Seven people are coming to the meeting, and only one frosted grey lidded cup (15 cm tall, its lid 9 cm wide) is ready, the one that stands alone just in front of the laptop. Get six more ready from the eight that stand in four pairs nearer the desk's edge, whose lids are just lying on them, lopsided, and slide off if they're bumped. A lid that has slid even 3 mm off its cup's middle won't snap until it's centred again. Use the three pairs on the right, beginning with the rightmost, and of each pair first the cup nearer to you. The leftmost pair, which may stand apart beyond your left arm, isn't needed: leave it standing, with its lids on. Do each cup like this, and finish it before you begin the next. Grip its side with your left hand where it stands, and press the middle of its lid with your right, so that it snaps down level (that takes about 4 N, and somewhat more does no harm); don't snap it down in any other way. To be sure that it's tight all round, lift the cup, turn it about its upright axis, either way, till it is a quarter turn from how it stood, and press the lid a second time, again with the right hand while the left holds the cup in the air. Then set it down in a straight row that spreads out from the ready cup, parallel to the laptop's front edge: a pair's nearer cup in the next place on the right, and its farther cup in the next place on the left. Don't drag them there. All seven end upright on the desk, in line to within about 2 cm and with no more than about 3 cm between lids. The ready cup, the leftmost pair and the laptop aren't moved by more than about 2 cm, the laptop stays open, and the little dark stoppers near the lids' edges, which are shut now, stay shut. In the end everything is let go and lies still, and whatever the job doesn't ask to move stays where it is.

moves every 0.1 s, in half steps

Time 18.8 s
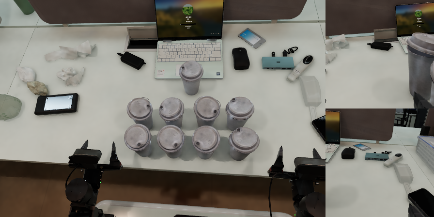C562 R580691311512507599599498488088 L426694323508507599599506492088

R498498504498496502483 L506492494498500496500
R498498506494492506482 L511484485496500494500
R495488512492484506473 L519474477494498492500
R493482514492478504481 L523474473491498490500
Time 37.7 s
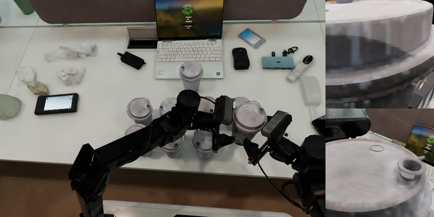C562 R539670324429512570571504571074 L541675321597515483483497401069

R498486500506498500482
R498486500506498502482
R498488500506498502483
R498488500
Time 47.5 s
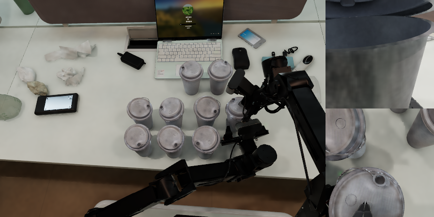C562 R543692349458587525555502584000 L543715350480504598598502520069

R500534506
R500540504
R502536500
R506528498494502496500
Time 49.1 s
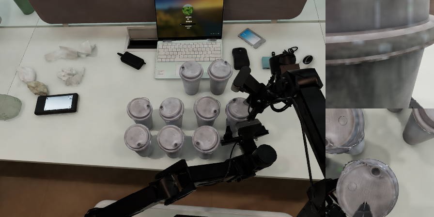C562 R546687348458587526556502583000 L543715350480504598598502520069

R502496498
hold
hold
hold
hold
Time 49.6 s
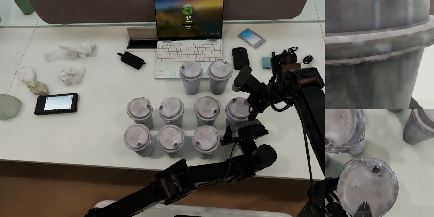C562 R546686347458587526556502583000 L543716350480504598598502520069

hold
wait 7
R500484500 L500488500
R500466500 L500478500
R494452498502500502500 L510460503498508502490
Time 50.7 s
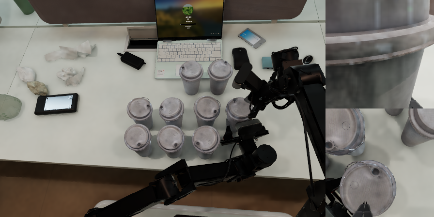C562 R546682348458587526556502583000 L543715350481504598598503519069

R490448497502502502500 L518442505498516500490
R482442495502504506500 L528420509498526496490
R476438495502506508500 L531410510498532494490
R470434496503508510500 L526406507496538496490
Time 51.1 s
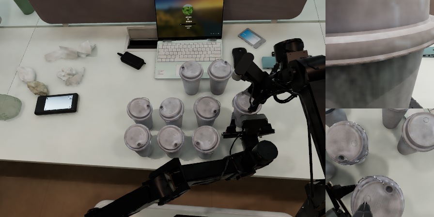C562 R543670348456584531557500582000 L549705350498508600600504501069

R468434496503508510500 L520406505496542498490
R464434494505510512500 L508404502498544496490
R462434494505510514500 L500404496500544496490
R458434494507512514500 L485404491500544494490
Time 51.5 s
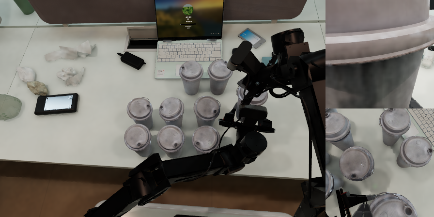C562 R536656348451579537561501580000 L549692350526513596596504474069

R456434494507512514500 L477402487502544494490
R456440494507512512500 L465406486504546494490
R458446494507514512500 L459414484504546494490
R456454494507514510500 L453424482504546494490
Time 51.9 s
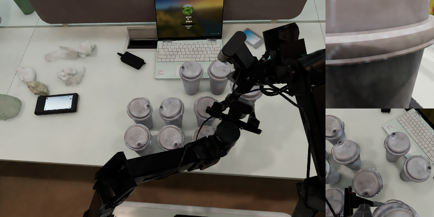C562 R527645346447573543565502576000 L542679347552514584585502447069

R454456494509514510500 L449428481506546492490
R454460496511514509500 L443438481506546492490
R456466496509514510500 L437446481506546492490
R458470494511514509500 L433454482508546492490
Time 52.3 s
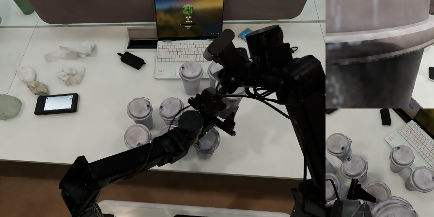C562 R517639344446569549568502573000 L530673344574514566567499426069

R458476492510514507500 L433460480508546492490
R462484494510512507500 L437466479508546492490
R468492498508512506500 L445468479508542492490
R478494501506510506500 L461472482508532492490
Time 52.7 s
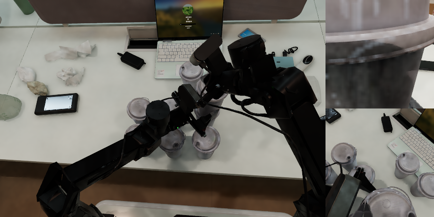C562 R509638341446566553571502570000 L517671342588512545546497411069

R484496503506510504500 L467474486508528492490
R486496501506508504500 L471476487508526494490
R488496501506506504500 L472478491508522494490
R490496503506506504500 L477478489508518494490
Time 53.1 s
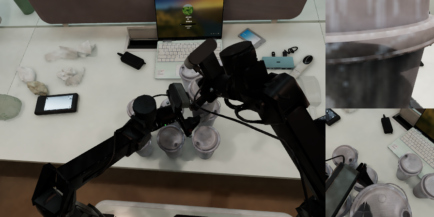C562 R507640340447565555573502568000 L512670340594510532532495405069

R494494504506506504500 L486480493508512496490
R496494504506506504500 L486478495508512496490
R496494504506506502500 L486478495508512496490
R494496502506504502500 L484480495508512496490
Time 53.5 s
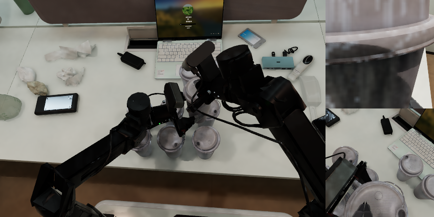C562 R505641340447564556573502568000 L509670340597508525525495403069

R494498502506504502500 L484480495508512496490
R496496504506506504500 L486482497508510496490
R498492504506506504500 L492482498506506496490
R500490506504504504500 L498482498506504496490
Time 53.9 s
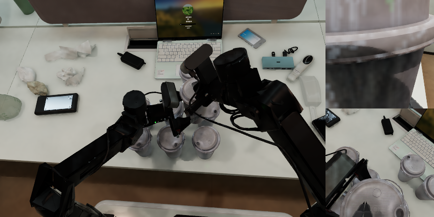C562 R504642339447563556574502568000 L507670339598507520520495402069

R500490506 L500484500506502496490
R500490504 L498484502506500496490
R500490504 L498484502506500498490
R502492504 L498488502
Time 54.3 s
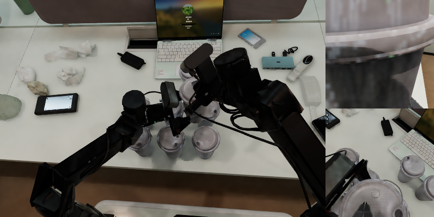C562 R504641340447563557574502567000 L507669339598506519520496402069

R502494504 L500490500
R500496502 L500494498
L500496498
hold
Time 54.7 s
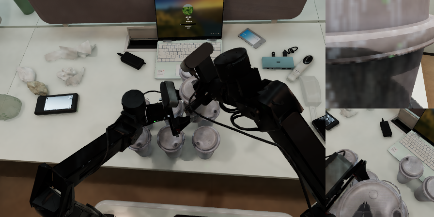C562 R504641340447562558575501567000 L507668339598506519519497402069

hold
hold
R504512504
R506526506
R504536506
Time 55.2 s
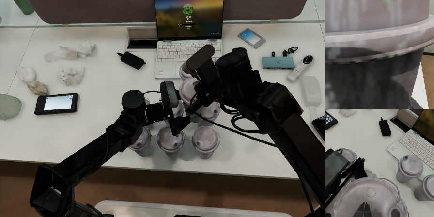C562 R505644340448562558575501566000 L507668339598506519519497402069

R500538504
R498534502
R498534500
R498532500 L500494502
